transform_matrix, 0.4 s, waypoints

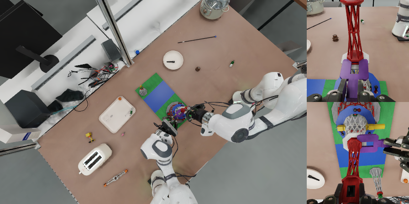R 308 -2 383, 50 -1 -86, 2 100 0, 24. L 309 83 261, 3 -87 -50, -100 -3 -1, 17. Camera 409 205 1181, 10 -9 -99, -68 -74 0
right matrix: -0.864 0.019 0.503 0.308 0.016 1.000 -0.012 -0.002 -0.503 -0.003 -0.864 0.383; gripper: 0.024
left matrix: 0.008 -1.000 0.028 0.309 -0.500 -0.029 -0.866 0.083 0.866 -0.007 -0.500 0.261; gripper: 0.017

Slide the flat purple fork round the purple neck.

right matrix: -0.864 0.019 0.503 0.308 0.015 1.000 -0.012 -0.002 -0.503 -0.003 -0.864 0.383; gripper: 0.000
left matrix: 0.010 -1.000 0.021 0.307 -0.491 -0.023 -0.871 0.064 0.871 -0.002 -0.491 0.261; gripper: 0.000
